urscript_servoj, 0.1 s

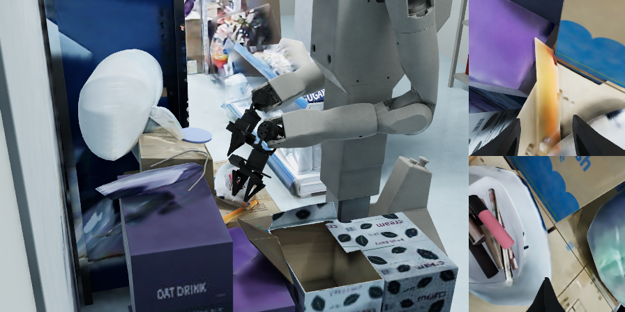R joints 20 -13 22 108 37 -31 26, 421 -51 105, 63 32 -70, 72 -57 39, 0. L joints -17 -1 -14 -100 34 31 -51, 444 159 64, 53 28 -80, 49 -87 1, 45. Camera 910 1718 998, -25 -86 -44, -96 28 0
servoj([0.3434, -0.2339, 0.3830, 1.8783, 0.6486, -0.5374, 0.4471]) # right
rq_move(255) # right
servoj([-0.2939, -0.0183, -0.2396, -1.7376, 0.5925, 0.5378, -0.8853]) # left
rq_move(128) # left

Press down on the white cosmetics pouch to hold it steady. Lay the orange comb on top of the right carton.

servoj([0.3334, -0.2292, 0.3814, 1.8672, 0.6416, -0.5482, 0.4575]) # right
servoj([-0.2900, -0.0228, -0.2380, -1.7264, 0.5908, 0.5278, -0.8905]) # left
rq_move(125) # left
